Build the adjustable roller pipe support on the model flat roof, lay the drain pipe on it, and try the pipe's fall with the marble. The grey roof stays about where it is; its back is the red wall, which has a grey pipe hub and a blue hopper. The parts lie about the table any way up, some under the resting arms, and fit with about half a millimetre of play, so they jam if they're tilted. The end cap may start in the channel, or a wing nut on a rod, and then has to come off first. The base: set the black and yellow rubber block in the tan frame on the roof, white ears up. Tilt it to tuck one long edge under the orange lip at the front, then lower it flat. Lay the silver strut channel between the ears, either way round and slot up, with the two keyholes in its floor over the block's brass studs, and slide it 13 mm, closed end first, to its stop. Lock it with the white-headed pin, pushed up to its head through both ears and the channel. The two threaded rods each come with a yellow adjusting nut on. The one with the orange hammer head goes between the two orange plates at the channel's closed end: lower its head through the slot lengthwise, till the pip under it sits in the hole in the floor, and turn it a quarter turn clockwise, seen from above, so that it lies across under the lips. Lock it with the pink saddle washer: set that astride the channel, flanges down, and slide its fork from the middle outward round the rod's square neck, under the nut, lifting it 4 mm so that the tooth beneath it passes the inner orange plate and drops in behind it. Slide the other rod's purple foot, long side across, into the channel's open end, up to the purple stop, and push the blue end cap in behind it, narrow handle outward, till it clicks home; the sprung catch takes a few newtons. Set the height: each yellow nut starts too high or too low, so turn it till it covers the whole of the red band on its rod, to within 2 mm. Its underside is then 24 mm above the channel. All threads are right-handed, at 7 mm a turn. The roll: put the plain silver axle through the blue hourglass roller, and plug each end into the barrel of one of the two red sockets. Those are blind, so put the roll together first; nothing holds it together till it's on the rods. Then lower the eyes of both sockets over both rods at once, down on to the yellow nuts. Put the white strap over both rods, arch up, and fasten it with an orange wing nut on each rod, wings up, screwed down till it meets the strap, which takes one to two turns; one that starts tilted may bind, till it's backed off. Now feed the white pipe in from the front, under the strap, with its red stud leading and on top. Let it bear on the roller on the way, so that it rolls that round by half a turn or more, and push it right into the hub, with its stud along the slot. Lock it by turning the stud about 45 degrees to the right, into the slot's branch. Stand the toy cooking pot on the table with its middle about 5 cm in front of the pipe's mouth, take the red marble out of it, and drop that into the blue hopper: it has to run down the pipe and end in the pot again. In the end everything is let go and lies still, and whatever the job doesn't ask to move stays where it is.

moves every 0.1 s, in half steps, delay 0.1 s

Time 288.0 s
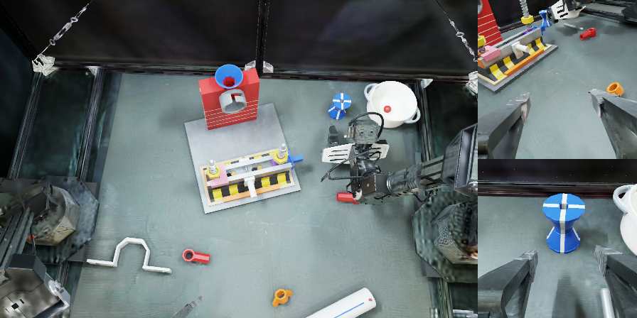C569 R566726362494534594600500507052 L488709252555512583583504444055

L490498501499492490500
L490496504498490489500
L489498502498488486500
L487500504499490487500
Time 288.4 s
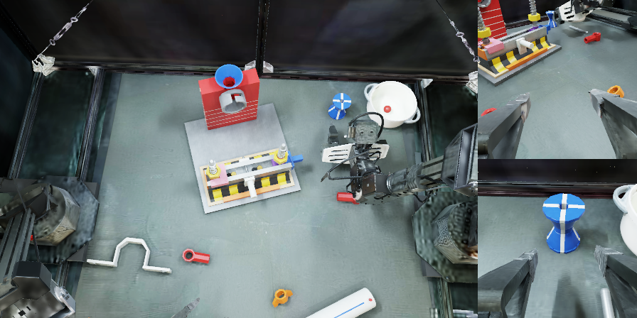C569 R566726362494534594600500507052 L487710252552509585586496449055

L491496505500494494500
L496492504
L496492504
L496490504
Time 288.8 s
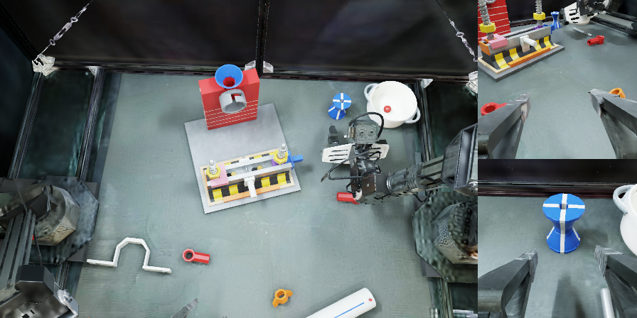C569 R566726362494534594600500507052 L486711252550509586586493450055

L496490504
L496490504
L496492504
L497492503
L499492501
L500494500
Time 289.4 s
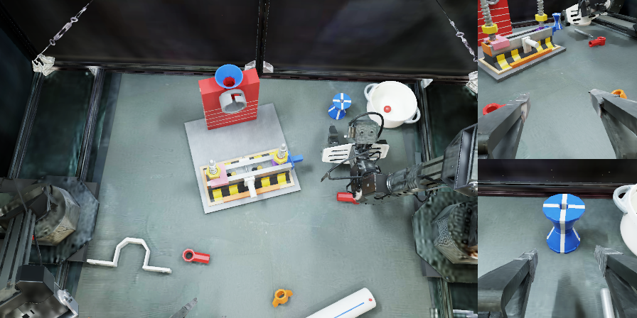C569 R566726362494534594600500507052 L486711252550508586587493451055

L500494500
L500494500
L500496500
hold
hold
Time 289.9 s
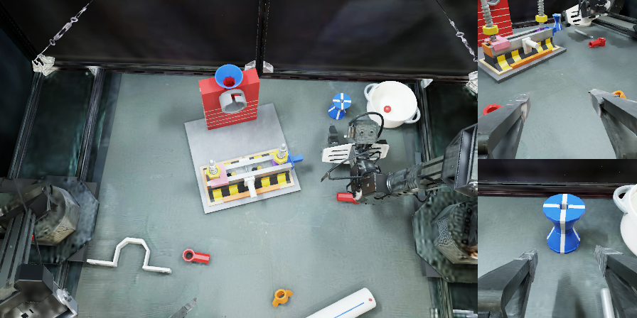C569 R565726362494534594600500507052 L486710252550508586587493451055

hold
R501506518
R501512537500504500500
R500516548
R495516545
R495514537
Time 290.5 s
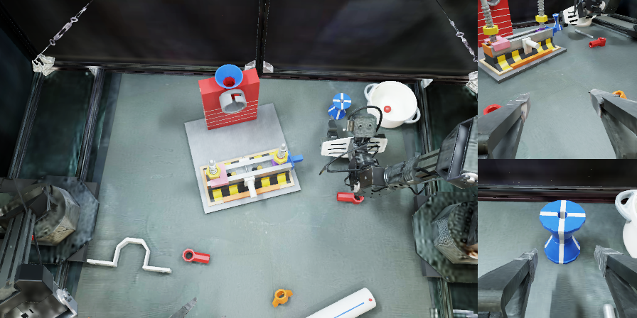C569 R566727368495534594600500505052 L486710252550508586587493451055

R494512529
R495510524
R495510521
R495510521
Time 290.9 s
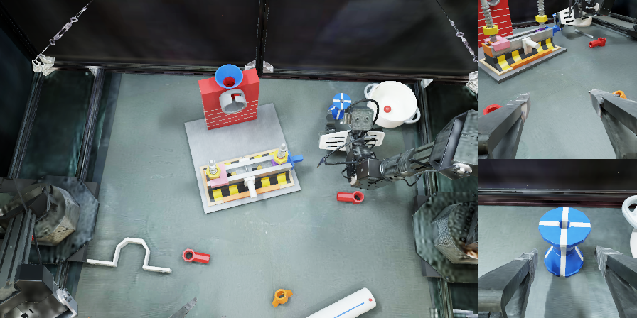C569 R565729372495534594600500506052 L486710252550508586587493451055

R496508517
R498508515
R495506515
R496506517
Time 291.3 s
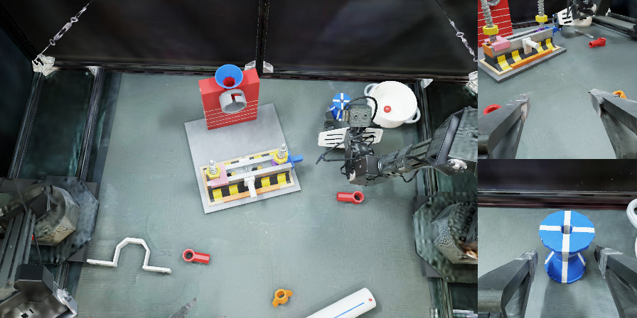C569 R565730374495534594600500506052 L486710252550508586587493451055

R498506513
R498504510
R498504507
R497502506
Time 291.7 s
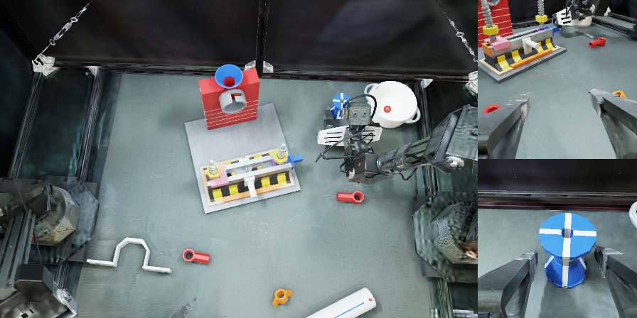C569 R565730375495534594600500506052 L486710252550508586587493451055

R500502506
R497502506
R498504504
hold
hold
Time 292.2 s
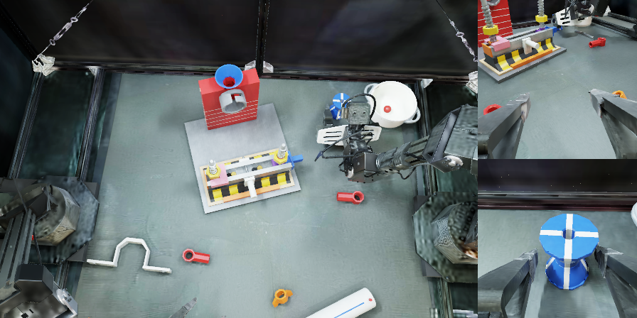C569 R564730376495534594600500505052 L486710252550508586587493451055

hold
hold
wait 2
R500498500500500500460
R500500500500500500460
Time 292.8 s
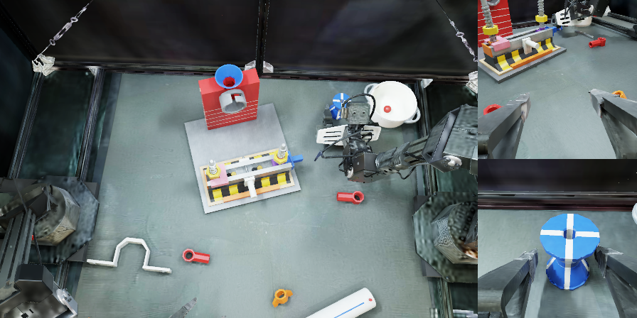C569 R564730376495534594600500505039 L486710252550508586587493451055

R500498500500500500461
R500500500500500500476
R503500500500500500476
R501500499500500500476
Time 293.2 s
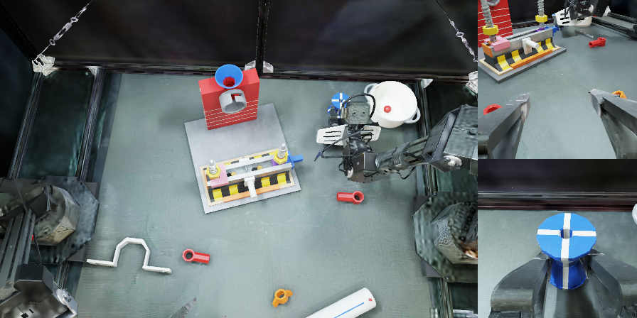C569 R564730376495534594600501505024 L486710252550508586587493451055

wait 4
R500488497494494500490
R499478493487490501490
R480470496484480503490
R466470498483472508490
R452470500485464508490
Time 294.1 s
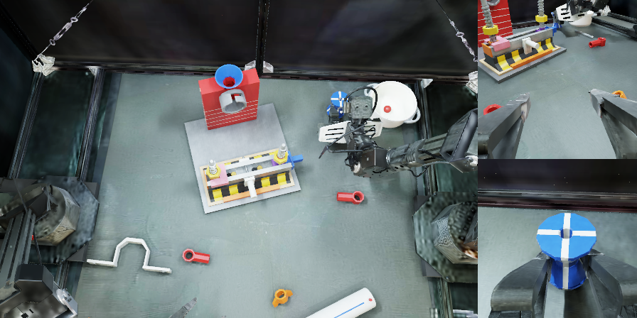C569 R561727375485542589599505515024 L486710252550508586587493451055

R445472502487462506490
R439474496487460504490
R437472490484458503490
R434466484483458502490
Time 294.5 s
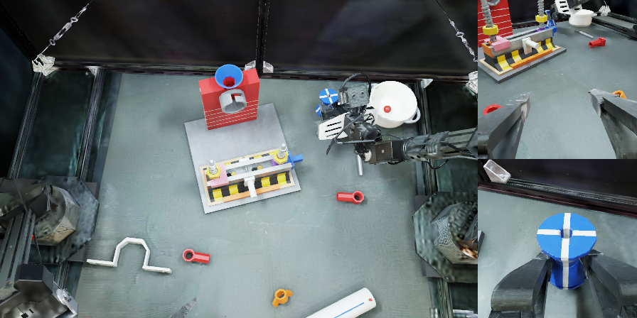C569 R552724374464550578592509537024 L486710252550508586587493451055

R432462481484458501490
R429460478485460498490
R425458476487460495490
R425454471487464495490
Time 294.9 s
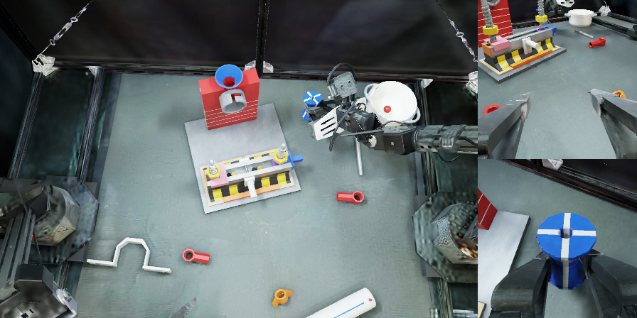C569 R543721370449559563583513555024 L486710252550508586587493451055

R425450468488464492490
R440454476490474495490
R438452467492476494490
R435452461493476495490
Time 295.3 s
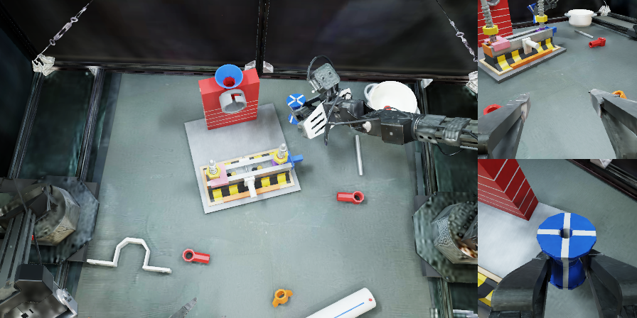C569 R532716364442568546572515568024 L486710252550508586587493451055

R448456466497482494490
R445454466499480490490
R459460478502482493490
R451456469499482493490
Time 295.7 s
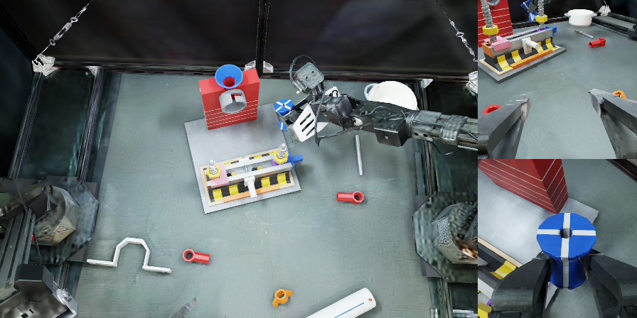C569 R525712358442573536565515574024 L486710252550508586587493451055

R443452458496482490490
R432450446495480486490
R434454436497480484490
R441460435497482481490
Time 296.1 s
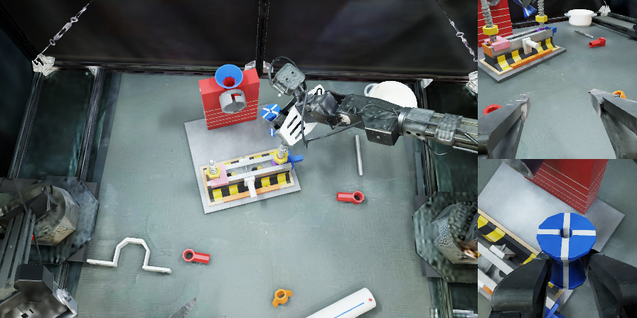C569 R517706350446580528559512580024 L486710252550508586587493451055

R442460433497482481490
R448466425498482480490
R453472421500482479490
R460478423502482479490
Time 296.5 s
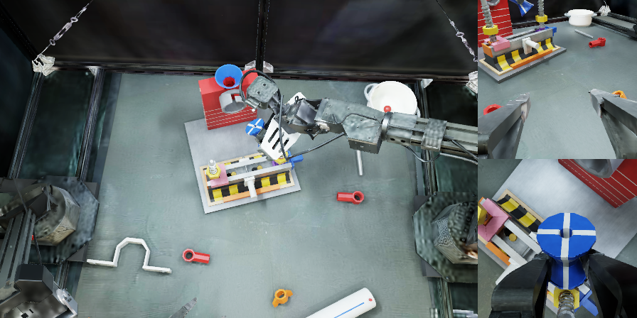C569 R510702338456587521553506585024 L486710252550508586587493451055

R467486422504482478490
R473496419506480473490
R482498441505484482490
R493504444505484482490
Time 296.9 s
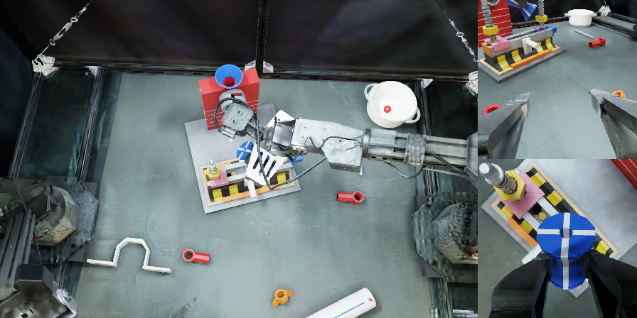C569 R507703325468593519543497590024 L486710252550508586587493451055

R502514439505482476490
R501512448504484480490
R504516448504480478490
R511522452506478473490
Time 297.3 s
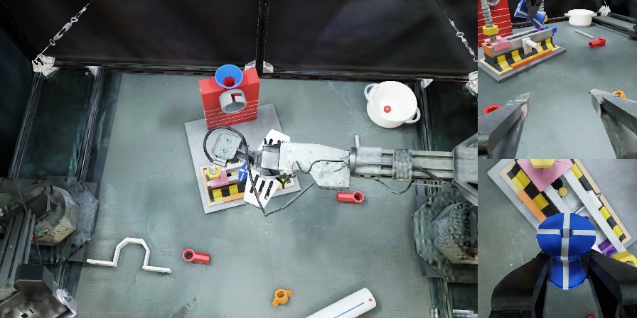C569 R510708317480596518534489593024 L486710252550508586587493451055

R514528453507474469490
R515528448506472468490
R510526445506472468490
R505522449506472468490
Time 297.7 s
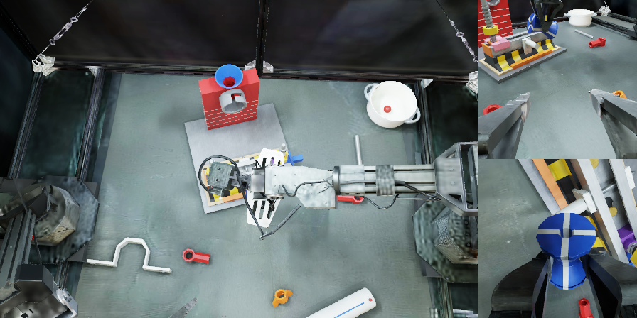C569 R514715310499598520518481597024 L486710252550508586587493451055

R501522450506472468490
R495524450506472468490
R494528452506470468490
R492528453506470471490
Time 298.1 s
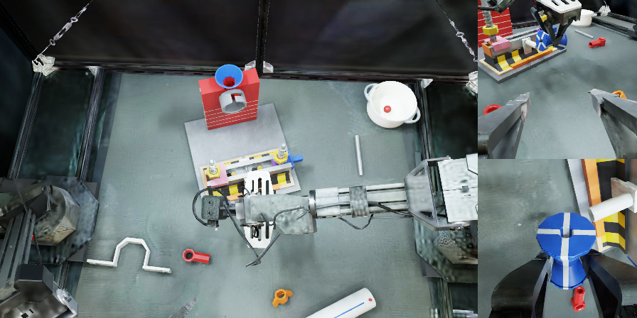C569 R515721302516596524497476597024 L486710252550508586587493451055

R492516464504478480490
R491514475505482487490
R490514480503486492490
R490516482502486493490
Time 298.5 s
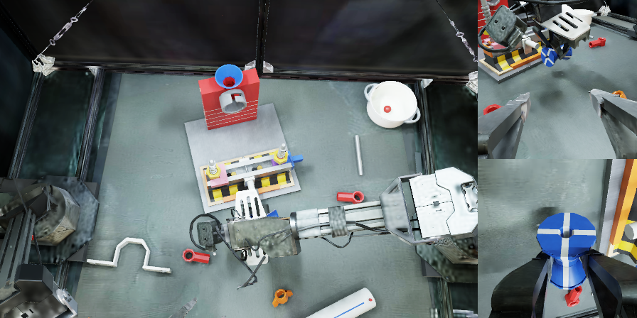C569 R515727298524593529483474595024 L486710252550508586587493451055

R491512481502488493490
R491502484500492497490
R492500488500494500490
R492500491
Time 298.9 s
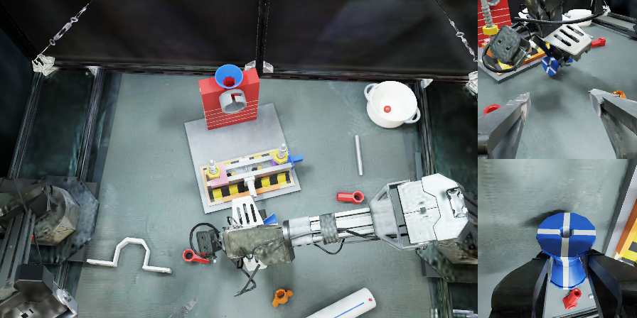C569 R515730297527591531479475594024 L486710252550508586587493451055

R493500493500494500490
R495504491
R495504491501496499490
R493502493
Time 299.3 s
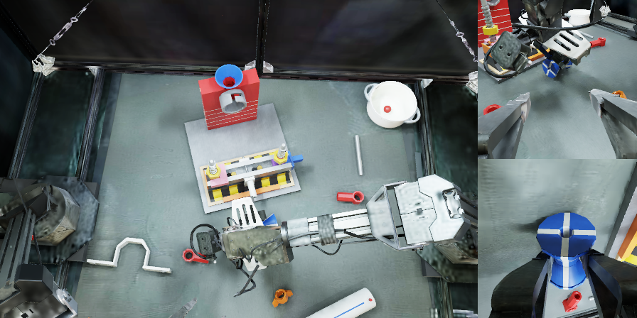C569 R515732297528591531478474594024 L486710252550508586587493451055

R495498491
R493496493
R493498493
R493498493
R495498491
R495496491
R495498491
R495498491
R493498493
R495500491503502500490
R495504491
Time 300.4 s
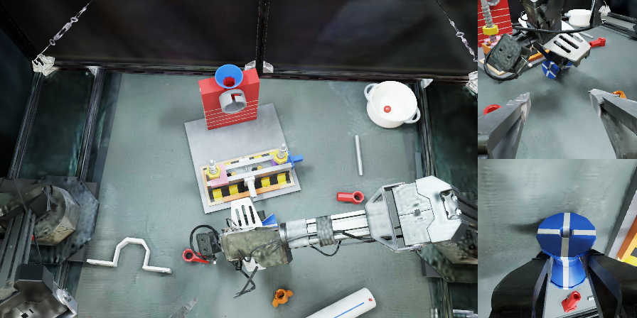C569 R515732297528590532478473594024 L486710252550508586587493451055

R495506491
R500500500
R500500500
R499498499
R500496497
R500496497
R502492496
R502490496
R502490496
R502488496
R502488496
R502488496500500500524
R502488496500500500524
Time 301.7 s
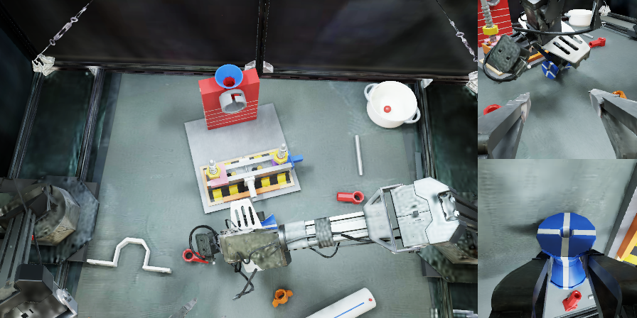C569 R515732297528590533478472594027 L486710252550508586587493451055

R503490497500500500519
R500488497
R499488499
R497490497
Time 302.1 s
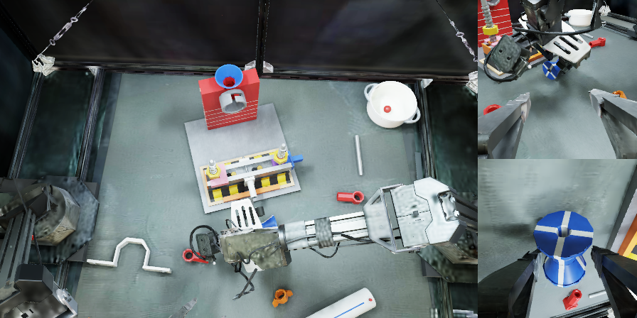C569 R515732297529590533479472594046 L486710252550508586587493451055

R499492499
R487452485
R473412470498500504500
R470410479500504508500
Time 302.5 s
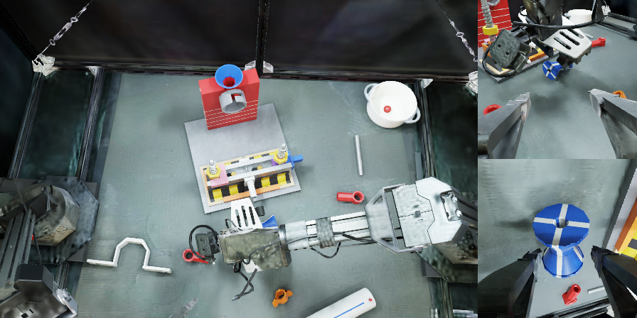C569 R514725295529590533479472594046 L486710252550508586587493451055

R474430492499508514500
R493458522501520516500
R512476543502530514500
R529488552504536513500
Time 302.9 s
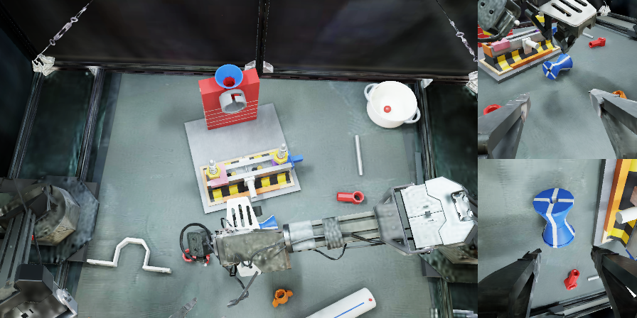C569 R513716295525592531489471595046 L486710252550508586587493451055

R538498554502538511500
R543502553502538514496
R544500555502542517500
R545498559503544519495
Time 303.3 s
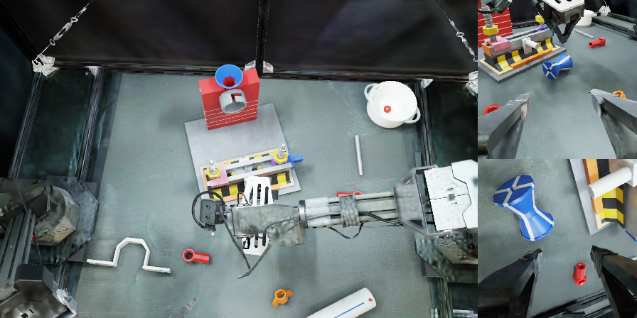C569 R520715304524593527514470594043 L486710252550508586587493451055

R550498558503542519500
R552498555502542517500
R553496549502542517500
R559496547502544517500
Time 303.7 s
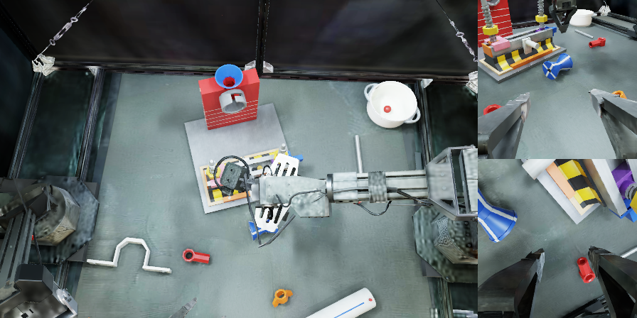C569 R528713313519596523541471587041 L486710252550508586587493451055

R560498540502544517500
R565502536502542517494
R566504532501542516494
R568510527499542514495
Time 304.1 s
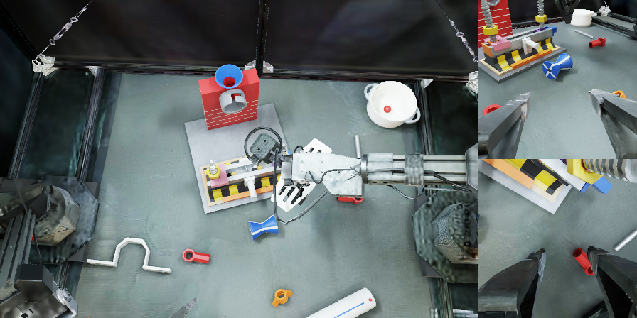C569 R539711318513597520565477572036 L486710252550508586587493451055

R570514526499544514500
R571522522499544514500
R571526519499544514500
R571532519501544513500
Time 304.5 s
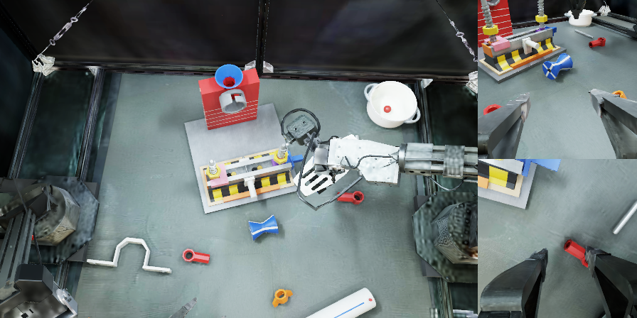C569 R551712321507598517584485552034 L486710252550508586587493451055

R571534519501544513500
R571536519501544513500
R570538520499542511500
R549530515500528506500
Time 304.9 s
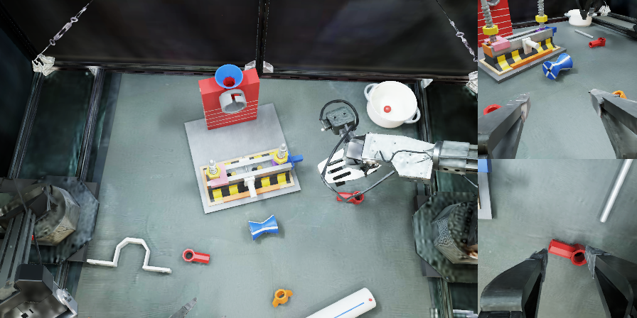C569 R563716324501599517596494528034 L486710252550508586587493451055

R540526512498524504500
R541526509497524503500
R540526512499524501500
R536526510499520501500
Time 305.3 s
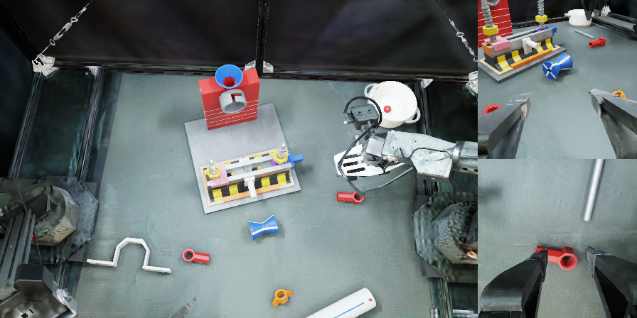C569 R569718326499599517599499515034 L486710252550508586587493451055

R525522507499514499500
R521520505499512499500
R521520505499510499500
R521520508499510499500
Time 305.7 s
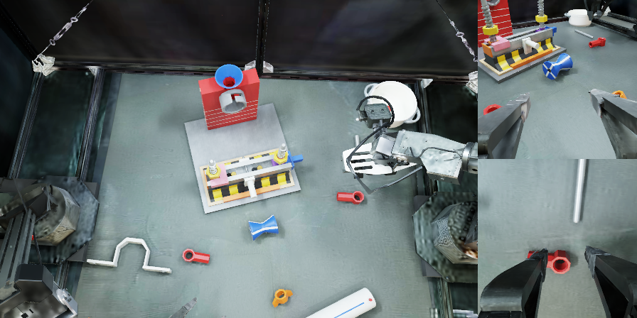C569 R572719327497598518600501509034 L486710252550508586587493451055

R519520507497512497500
R521520505497512497500
R521520505496512498500
R517520504497510497500
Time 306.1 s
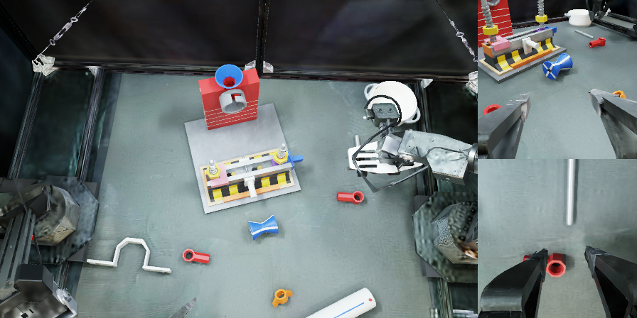C569 R575719327496598518600503503034 L486710252550508586587493451055

R513518502496506496500
R508518500496502496500
R508518500497502494500
R508516500497502494500
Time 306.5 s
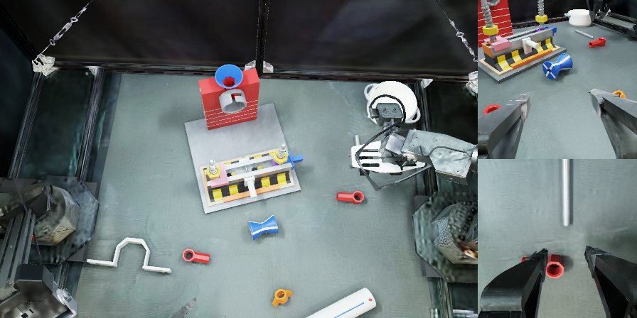C569 R575719328496598518600504501034 L486710252550508586587493451055

R506516500497502494500
R506516500497502494500
R504510502
R501504501
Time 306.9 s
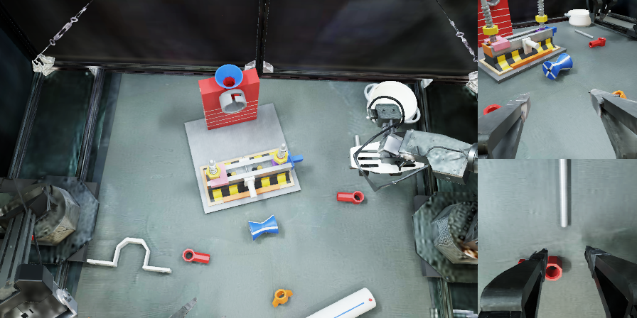C569 R576721328498598518600502501034 L486710252550508586587493451055

hold
hold
hold
R497520506
R497540511
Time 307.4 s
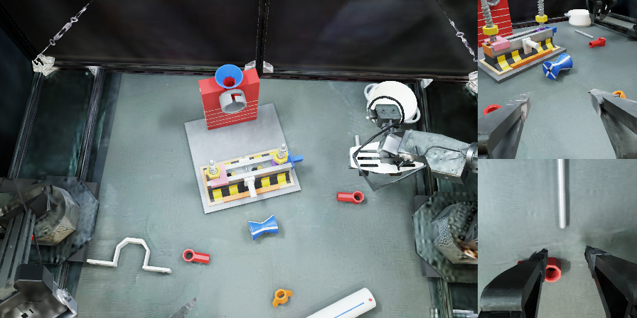C569 R576722328499598517600501500034 L486710252550508586587493451055

R497530511
R501530507
R503532503
R504532504
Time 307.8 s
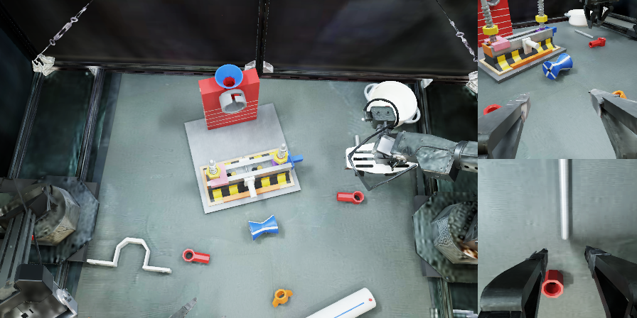C569 R576728330499598517600501500034 L486710252550508586587493451056

R503520503
R501516501497498500500
R503518500
R501518501
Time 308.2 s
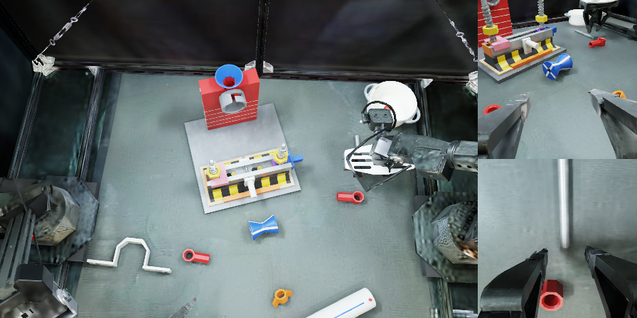C569 R576732330499599517600501500034 L486710252550508586587493451056

R501514501
R503512500
R503514500
R501514501
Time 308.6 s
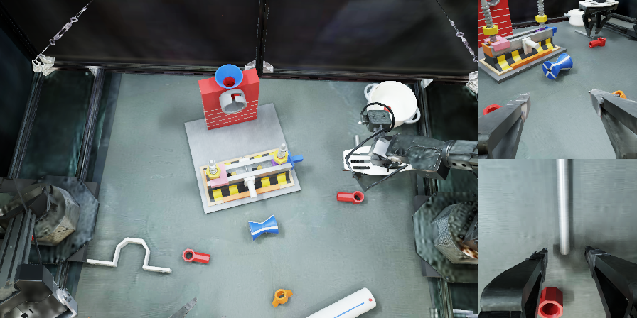C569 R576735331499599516600501500034 L486710252550508586587493451056

R501508501
hold
hold
hold
